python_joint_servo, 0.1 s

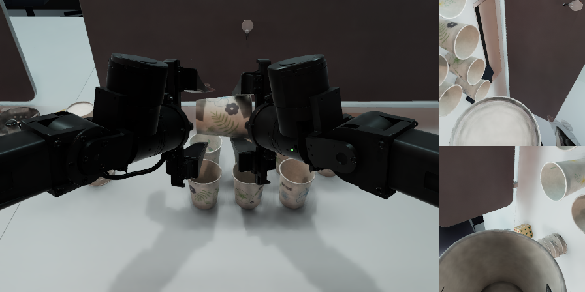R joints 38 91 78 -9 10 104, 424 -15 249, 81 42 -42, -46 1 -89, 67. L joints -36 88 75 -9 -7 -103, 418 37 251, 80 -43 -42, 47 0 88, 81. Camera -34 11 583, 76 0 -65, 0 -100 0
right.servo_j([0.658, 1.590, 1.362, -0.149, 0.181, 1.822])
right.gripper.move(0.067)
left.servo_j([-0.627, 1.540, 1.308, -0.150, -0.131, -1.797])
left.gripper.move(0.081)

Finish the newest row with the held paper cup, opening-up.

right.servo_j([0.571, 1.544, 1.317, -0.154, 0.106, 1.659])
right.gripper.move(0.057)
left.servo_j([-0.558, 1.451, 1.248, -0.188, -0.063, -1.749])
left.gripper.move(0.082)
